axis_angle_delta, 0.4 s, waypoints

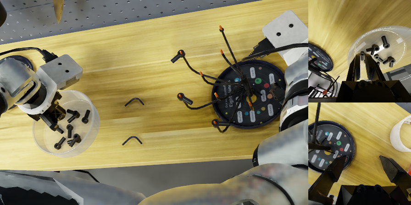R 332 -162 16, 42 24 -87, 59 -80 7, 82. L 259 262 16, 9 12 -99, -62 -77 -15, 10. Camera -15 -215 697, 37 37 -85, 15 -93 -33

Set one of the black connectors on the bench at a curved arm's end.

right position: -0.2 -0.1 -0.2; rotation: -0.52 0.71 -0.48 1.1
left position: 0.1 -0.2 4.1; rotation: -0.72 0.04 -0.69 0.3; gripper: 0.2
